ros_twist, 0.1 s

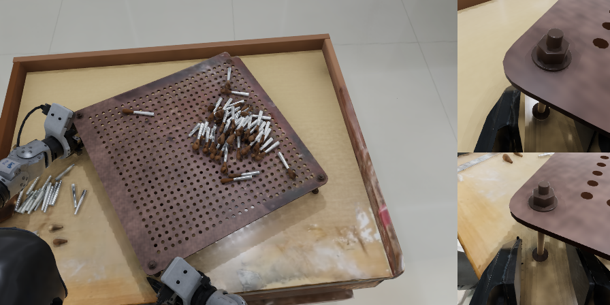R 153 -89 20, 50 79 -35, 85 -53 0, 35. L 484 101 16, 78 -46 -41, -50 -86 1, 36. Camera -49 -223 788, 52 1 -86, 1 -100 0

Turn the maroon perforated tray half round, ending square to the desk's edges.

right_twist: {linear: {x: 0.009, y: 0.010, z: 0.000}, angular: {x: 0.00, y: 0.00, z: 0.00}}
right_gripper: {position: 0.033}
left_twist: {linear: {x: 0.015, y: -0.005, z: -0.006}, angular: {x: 0.00, y: 0.00, z: 0.00}}
left_gripper: {position: 0.031}
